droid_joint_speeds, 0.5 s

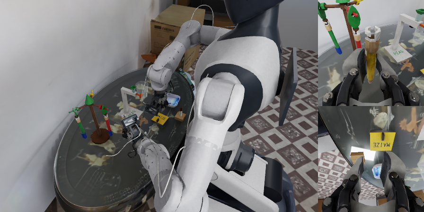R joints -6 -75 -19 -99 -8 1 77, 319 -9 171, 0 -4 -100, 100 -7 1, 29. L joints 95 -29 -38 -109 41 20 34, 394 213 237, 90 -42 -3, -42 -91 0, 16. Camera -47 700 958, 34 -64 -69, -89 -47 0

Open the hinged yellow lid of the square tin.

[-0.08, -0.50, -0.36, 0.71, 0.15, -0.17, 0.06, 0.76, 0.00, 0.00, 0.00, 0.00, 0.00, 0.00, 0.00, 1.00]
